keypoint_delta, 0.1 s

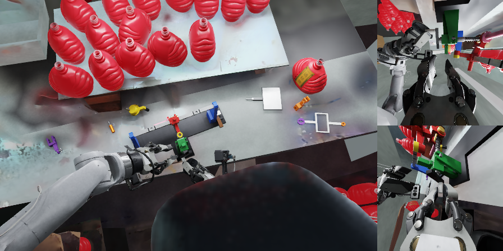R -9 991 198, -73 20 65, 45 86 23, 11. L -53 908 214, 79 51 33, -35 -6 93, 20. Camera 1042, 0 95 32, 100 0 0

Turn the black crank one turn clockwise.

R500500500505510503495490498 L503495487500499503503499495
